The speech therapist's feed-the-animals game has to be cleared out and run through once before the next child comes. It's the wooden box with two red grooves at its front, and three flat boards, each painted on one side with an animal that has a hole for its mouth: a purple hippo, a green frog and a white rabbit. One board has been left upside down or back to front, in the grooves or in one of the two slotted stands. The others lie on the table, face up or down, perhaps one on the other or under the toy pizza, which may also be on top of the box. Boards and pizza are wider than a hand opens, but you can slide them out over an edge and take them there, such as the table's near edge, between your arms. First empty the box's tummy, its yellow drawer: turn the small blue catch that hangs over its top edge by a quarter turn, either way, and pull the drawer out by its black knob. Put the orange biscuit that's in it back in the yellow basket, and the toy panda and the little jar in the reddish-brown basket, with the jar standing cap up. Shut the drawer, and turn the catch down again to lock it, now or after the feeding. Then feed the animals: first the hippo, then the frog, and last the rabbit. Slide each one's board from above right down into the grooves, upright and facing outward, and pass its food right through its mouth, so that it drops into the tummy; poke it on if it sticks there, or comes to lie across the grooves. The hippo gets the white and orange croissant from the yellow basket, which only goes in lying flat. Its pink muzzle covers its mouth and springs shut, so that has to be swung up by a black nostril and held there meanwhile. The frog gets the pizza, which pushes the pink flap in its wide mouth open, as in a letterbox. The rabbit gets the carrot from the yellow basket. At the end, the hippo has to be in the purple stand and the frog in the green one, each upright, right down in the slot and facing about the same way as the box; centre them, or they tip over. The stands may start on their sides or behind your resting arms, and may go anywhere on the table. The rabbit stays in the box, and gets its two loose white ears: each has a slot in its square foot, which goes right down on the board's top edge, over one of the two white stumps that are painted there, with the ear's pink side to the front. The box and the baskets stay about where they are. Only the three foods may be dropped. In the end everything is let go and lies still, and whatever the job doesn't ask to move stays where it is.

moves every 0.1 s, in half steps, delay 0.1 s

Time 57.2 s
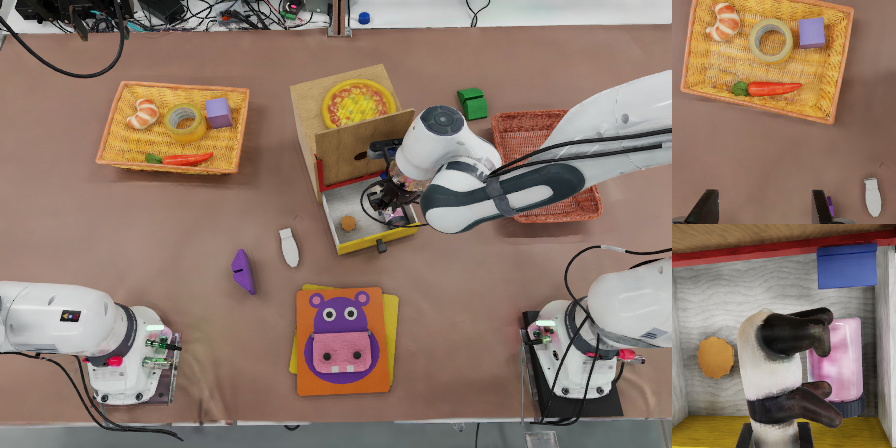C569 R531726343485599495595516526025e622590301 L410622374490599507599509515056e378584263

R548476505 L543530451508480510500
R548474505 L543538457510480510500
R550472505 L551548459512478510500
R542474507 L538540468512482508500
R556468509 L540544470512482508500
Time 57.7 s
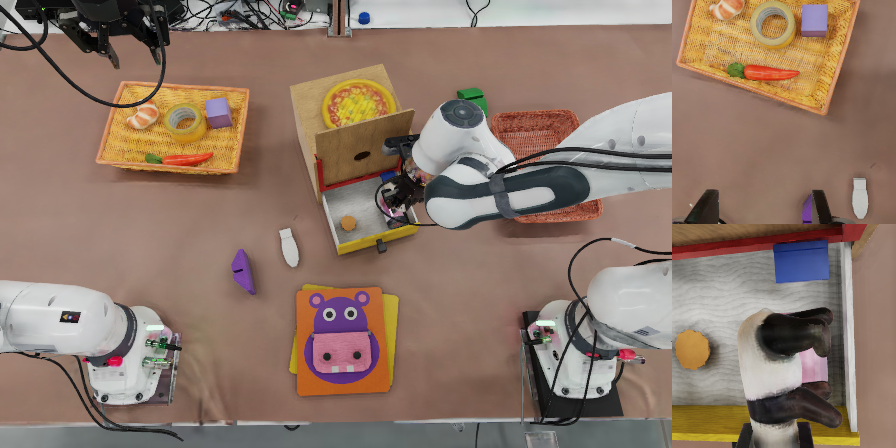C569 R539724344486599495596515526025e622587290 L422628366485599508596513525056e380585258

R570464511 L540546470514480506500
R588460515e494492374 L548552471514478506500
R576460517506500498490e499496394 L536544474514484506500
R572460513 L538548474514484506500
R568460505 L540552474514482506500
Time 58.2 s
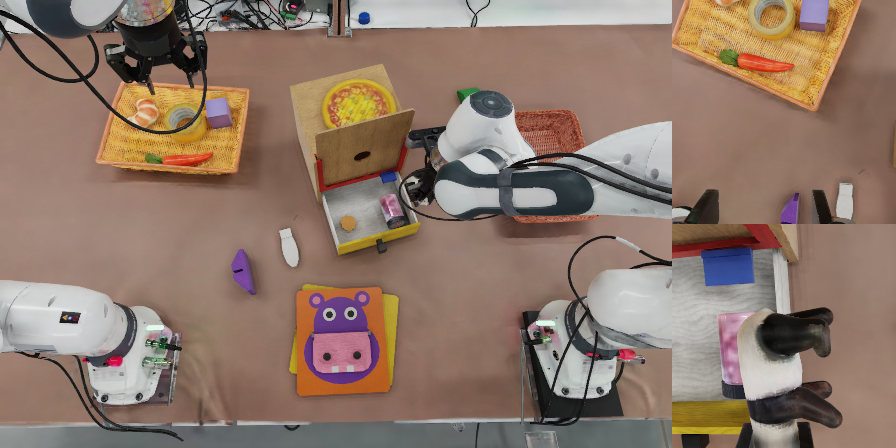C569 R554721348489599496596512525025e620586277 L432637362481598510593514534056e382586256

R576462505 L546558475514480506500
R560466503 L534546478512484504500
R562468503502498506490 L536550482512486504500
R564472501502498506490 L540554484512484504500
R574472501502498508490 L548562485512482504500
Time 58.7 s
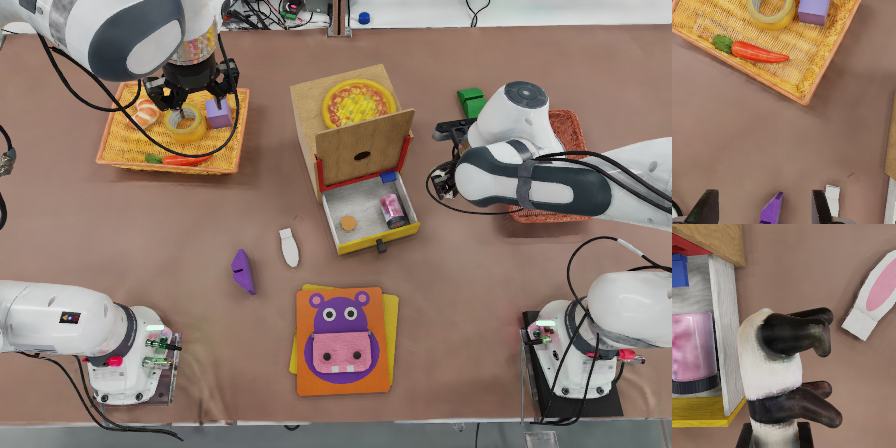C569 R569719351490599496596511525025e621585268 L442646357478597513589515543056e383586255

R558474499502498508490 L540552488512486504500
R558476499500498508490 L542556493510486504500
R560478499500498508490 L546560497510486502500
R568480501500498508490 L552568497510484502500
R554480501502498508490 L542558501508488502500
